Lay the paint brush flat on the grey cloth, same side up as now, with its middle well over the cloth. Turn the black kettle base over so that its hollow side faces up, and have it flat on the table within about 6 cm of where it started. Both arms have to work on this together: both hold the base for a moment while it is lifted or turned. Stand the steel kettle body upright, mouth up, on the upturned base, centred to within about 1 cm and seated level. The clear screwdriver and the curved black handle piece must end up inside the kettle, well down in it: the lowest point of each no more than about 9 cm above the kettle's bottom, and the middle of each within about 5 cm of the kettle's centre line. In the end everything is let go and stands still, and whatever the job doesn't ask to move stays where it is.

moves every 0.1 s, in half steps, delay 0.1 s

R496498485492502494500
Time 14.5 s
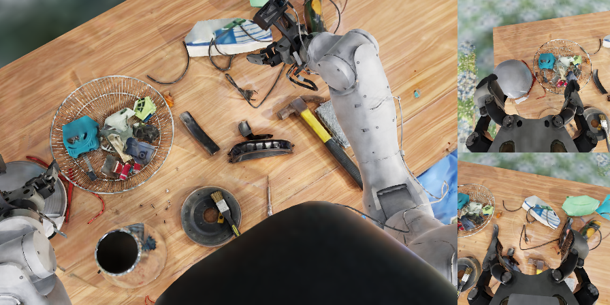C575 R521707377441558556568497574121e581696272 L394703300469559575592500539120e441693183

R492498470485506490500
R477486442473508483488
R470486419462512473488
R462474413462512473484e579422595
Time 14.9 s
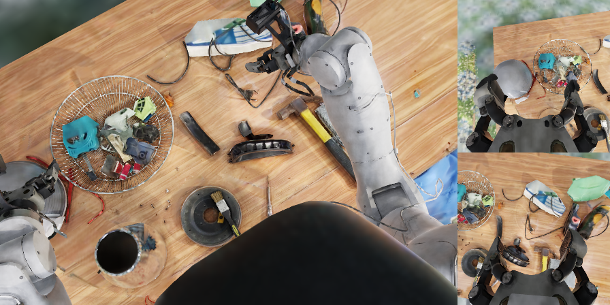C575 R519708366456577546573502568110e583691278 L394703300469559575592500539120e441693183

R462476413460512472490e651340648
R495494409456514457485e629284662
R503500402450518452490e554268641
R508498400446522450486e497268616
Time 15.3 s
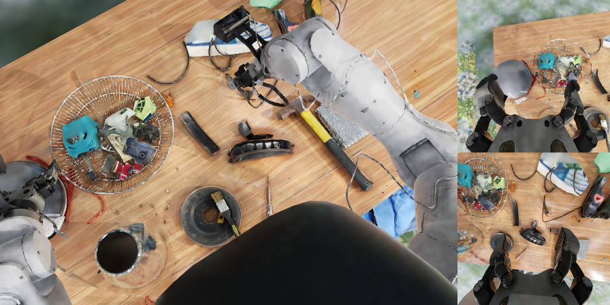C575 R508703348468591525576509564092e592669298 L394703300469559575592500539120e441693183

R511490399445528447491e456270592
R514490398447530448486e435298566
R514488400451530450490e419328543
R510502405468526460487e433390523
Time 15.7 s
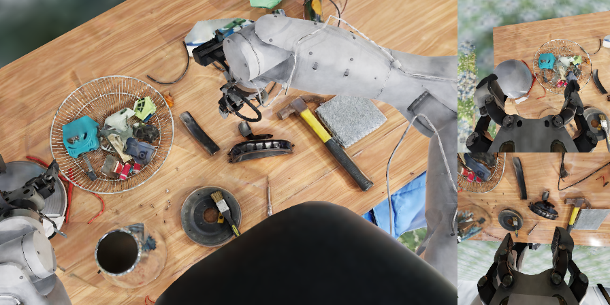C575 R506704326494600492585509551075e586641310 L394703300469559575592500539120e441693183

R502520417486516473492e452428508
R500552407498504490490
R503570406508502497494
R513586400517504502491e456416490
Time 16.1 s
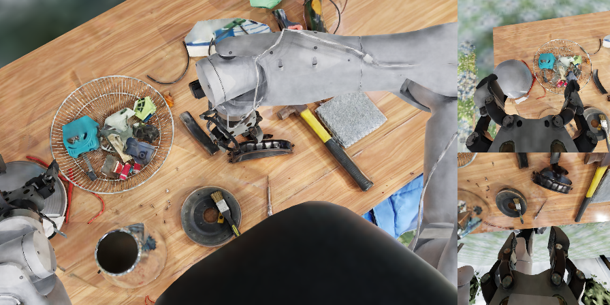C575 R504710311502599486589504545064e577626312 L394703300469559575592500539120e441693183

R521604386521502503494e452458493
R525614374522502504491e451504501
R527620364522502504494e446552505
R526624357522502504491e436588505
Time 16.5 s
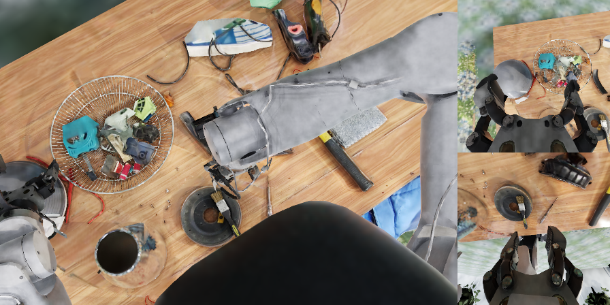C575 R504725295497600498590504543054e570620312 L394703300469559575592500539120e441693183

R525624350522500504494e419606499
R523620351520500505491e402610486
R523614356518498504494e389610471
R524582390513498502500e406580468
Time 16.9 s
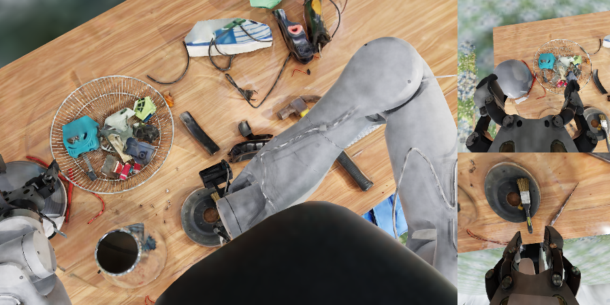C575 R505747271491598515591503541042e556635311 L394703300469559575592500539120e441693183

R518548429504496497500
R502518481
R502506492
hold
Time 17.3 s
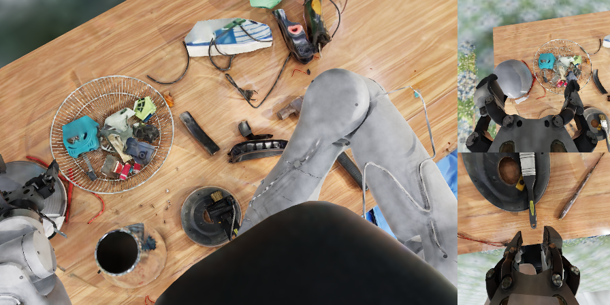C575 R507753262491598516590501543041e547644307 L394703300469559575592500539120e441693183

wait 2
R499524506493498497500
R497546512486496493500
R500554518488498492500
R499552515491498496500e477502491
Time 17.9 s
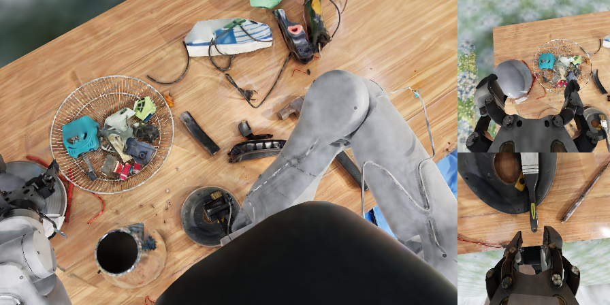C575 R506760264494599508589501545041e546645307 L394703300469559575592500539120e441693183

R504544506e470500488
R502534510
R501518503503500499460
R503506499501500498460
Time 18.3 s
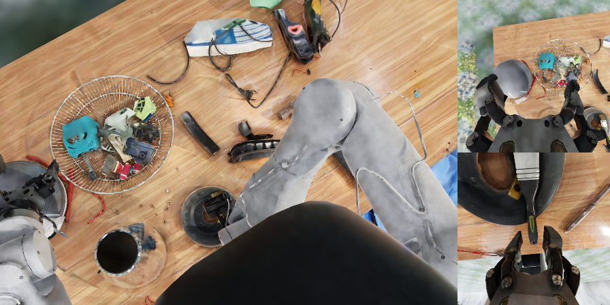C575 R506767265495600507589501545027e543646305 L394703300469559575592500539120e441693183

R501502498500500500473
R500500500500500500482
R500500500500500500482
R500500500500500500482
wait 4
R501484498
R501468498
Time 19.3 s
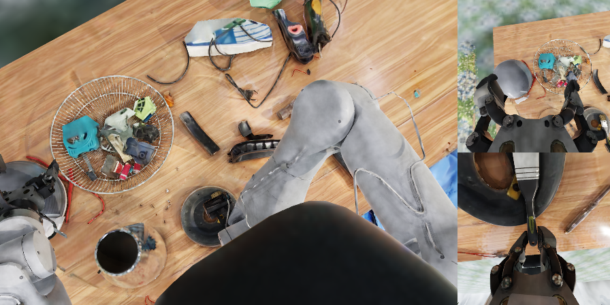C575 R507766264496600507589501545018e544645306 L394703300469559575592500539120e441693183

R497434501
R498408504
R514412518e522412515 L515504501496504500500
R531428533e533412514 L530510503491508500500
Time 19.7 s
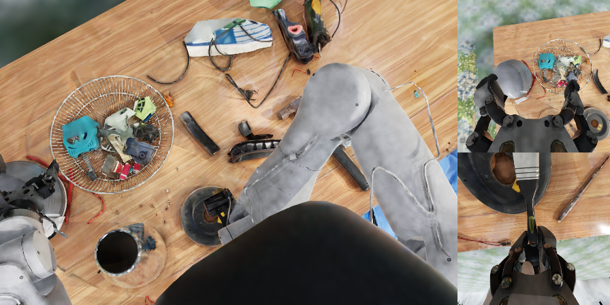C575 R508751265495600506589502545018e549635308 L394704299470560574592500538120e441693184

R566458561 L567518508479518501491
R588480575500500500490 L595524510471524501491
R606494584497500496490 L615526515469530501486
R609496588 L626530516464532501490
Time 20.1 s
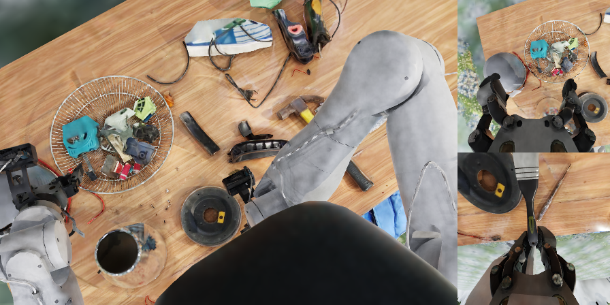C575 R524746278495600505588502547018e563622311 L412710300480574565597506523109e440692189

R610498590 L628532515462534500486
R611498587 L627530517464534501491e490478562
R611498589499502497490 L621536511466532501487e430444558
R612498591e584464478 L615540506466532501491
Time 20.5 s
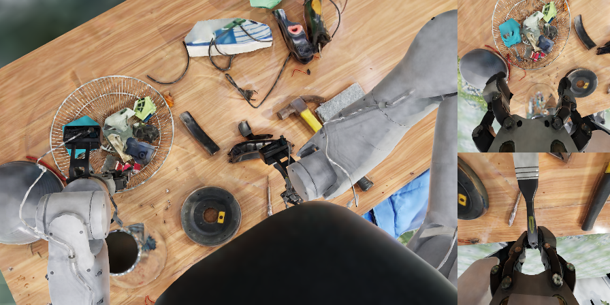C575 R543746293495600504588502548018e579613310 L436717302494587548600507500095e439688199

R610498595e580472476 L586550492467528509491
R610498590501504498490 L583552489471526506495e475446561
R611498593 L575564478474522503500e497468547
R611498593501500498490 L566568474478520505500
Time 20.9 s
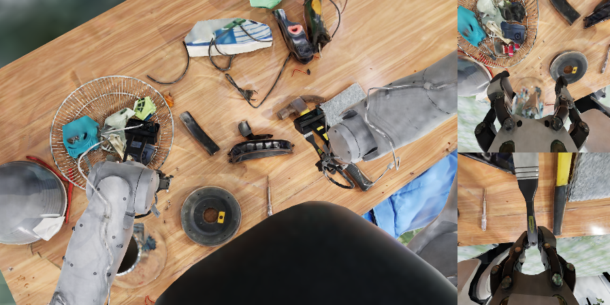C575 R567746313496600503588502548018e593607305 L458729300501597526597505477085e430678210

R612498591 L565578462477518502500
R613498592e542510487 L564580460478518500500
R609502588499502497490e542524491 L558582457480516499500e518496522
R602508584 L558580457480516499500e517492526
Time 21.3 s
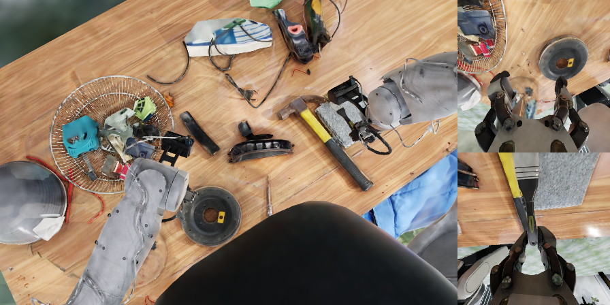C575 R589746330497600501587502549018e599609304 L472745291504599511594500465085e435678215

R570538558 L534556472485512504500
R543566530 L527536482490508502500
R515566505 L512516493
R506552501 L504506495e487480514
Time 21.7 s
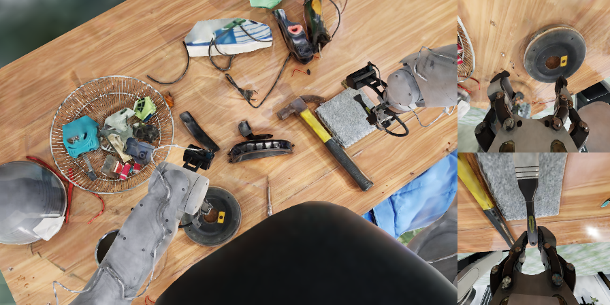C575 R599755339497600502588501548018e602618305 L477754287502600503591499459085e437677218

R499526497 Le483478512
R499508497 L489500504
hold
hold
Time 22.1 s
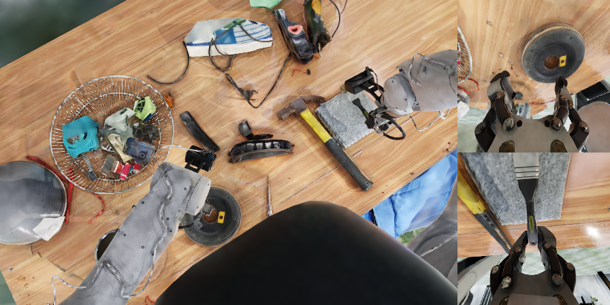C575 R600759338498600501588501548018e601623306 L477754287502600503591499459085e436675220

hold
hold
hold
hold
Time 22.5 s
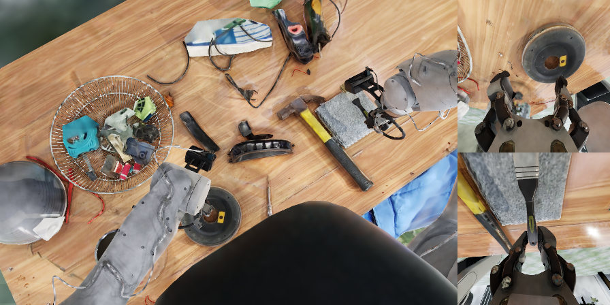C575 R599759339497600502588502548018e601623306 L477754287502600503591499459085e436675220

hold
R500512500 L500516500
R500522500 L500534500497500501500
R501530498 L500552496495500502500
R501534498 L500562496495500502500e525500517
R501532498 L500556496e519498516
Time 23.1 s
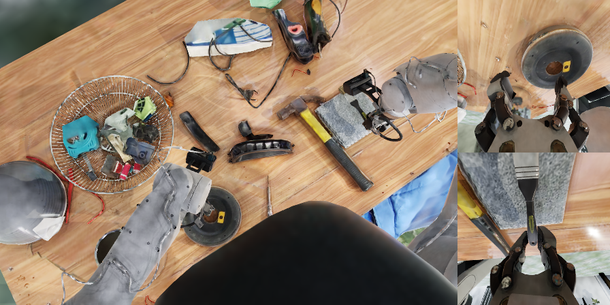C575 R599764339497600502588502548018e600627307 L478763287503600501591498459085e440676221

R501528498 L494542499
R501516498 L498534499
R501506498 L500532496
R498500499501498498522 L500518496499500502460
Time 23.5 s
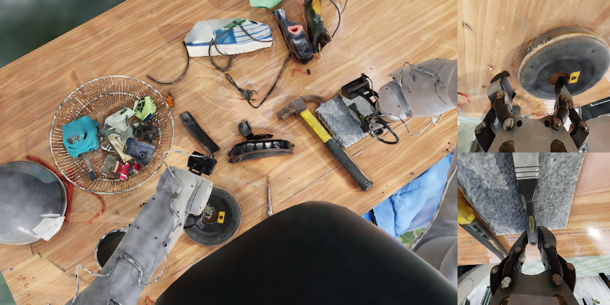C575 R600768338497600502588502548018e599631308 L477770287502600500591499459085e443676223

R497500501500498500522 L499506497499500502460
R498500499500498500518 L503502499500500500460
L501502498500500500460
L499502497500500500460
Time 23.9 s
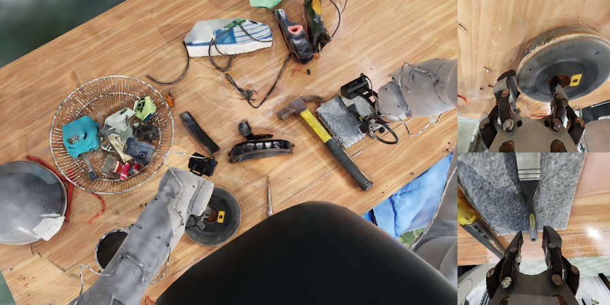C575 R599768339497600502588502548039e598631308 L477771287501600500591499459065e444677223

L499502497500500500460
hold
hold
hold
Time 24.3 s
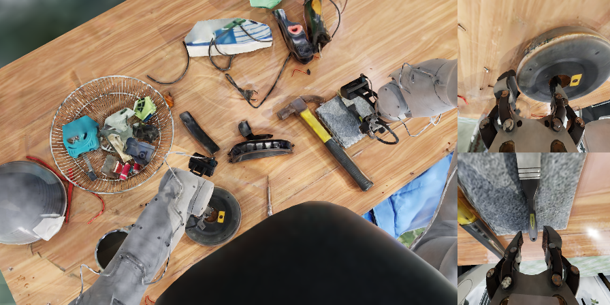C575 R599768339497600502587501549039e599630308 L477771287501600500591499459065e443677223

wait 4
R500482500 L500486500
R500464500 L502470501
R497426501 L507446508
R496394500499502502500 L508428511
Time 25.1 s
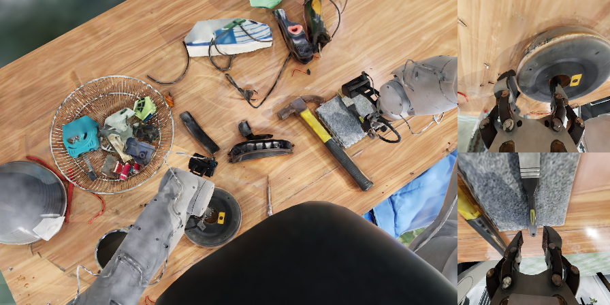C575 R600760338498600501587501549039e601624306 L478766286501600499591499459065e441675223

R463394493490506511500e539422465 L505404522
R434408484482508520500e533446469 L501386531e467444531
R398434471472510531500 L499380539504500495490e462436533
R380452463466512535500 L490384540505500494490
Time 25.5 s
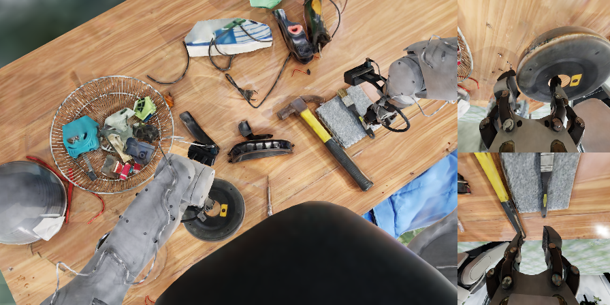C575 R588742333486598487588519543039e606613302 L479746290503600499591497460065e435669225

R372462461465512536500 L491408533510494480490
R374464457465512536500 L492426530514490467490
R377464456463512536500e507542508 L487446518515486459490e437484456
R377464456461512535500e503548508 L488456516516484452490e437490446
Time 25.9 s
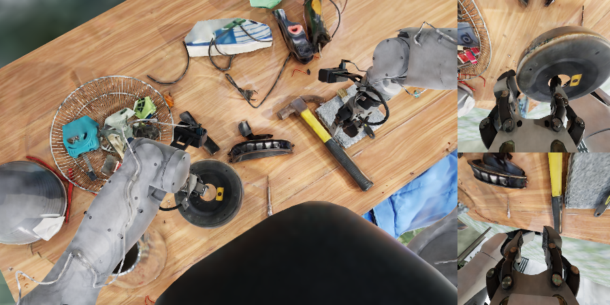C575 R561733323460584464582551525039e605617303 L479730296525596508591479465065e426664221

R374464457462514537495 L480462515517484455490
R376464454462514537495 L485462513516484452490
R379466451461512535500 L489464510515484450490
R378466453461510535500 L487462514517484451490
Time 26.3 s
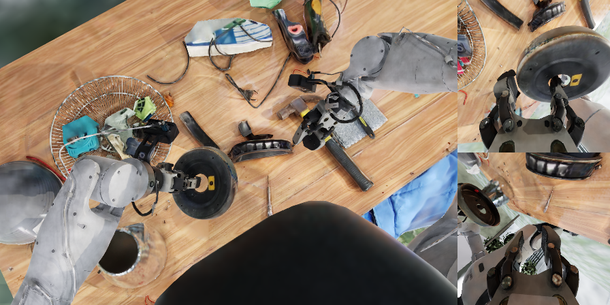C575 R535724314435557450567575499035e602627306 L476722299555580523583452471065e418666209

R378466453461510535500e473564514 L485464513516484452490
R379466451461512535500e473570509 L483464512514482451490
R379464451460514536500 L483464512514482451490
R380464449460512536500 L483464512516482452490
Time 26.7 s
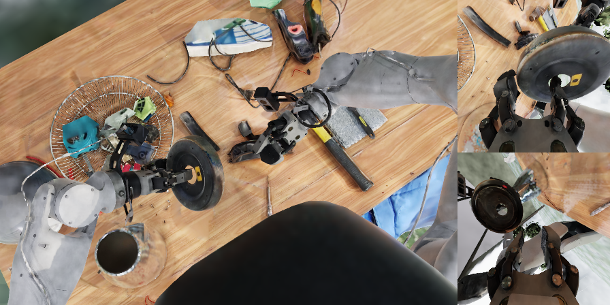C575 R509715305420523445544585471035e595639309 L474714301576552539564428472065e417672199

R386468452462510533495 L485466513517484451490
R391470454465510532495 L483466512515484450490
R423480467476506522500e472564489 L485466513514482451490
R453488478485504513500e488550488 L487464514514484453490
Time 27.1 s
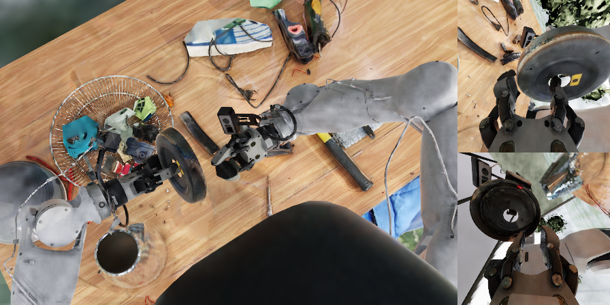C575 R488709296415492448524583449031e586650309 L471706304583518553538413468065e420677194

R479494499492506507500 L491476509510488465490
R493498501 L492484507507492477490e526524497
R500500504 L497488505504496487490e518516500
R500498504 L497492505
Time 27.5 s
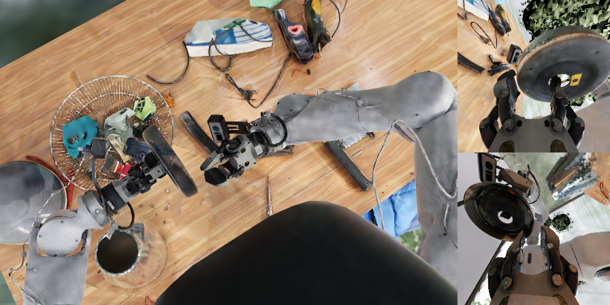C575 R485708296414488450521581446031e585655308 L470703305582500558524409466065e424681192

L498494504
L501494503
L501492503
L501492503
L501494503
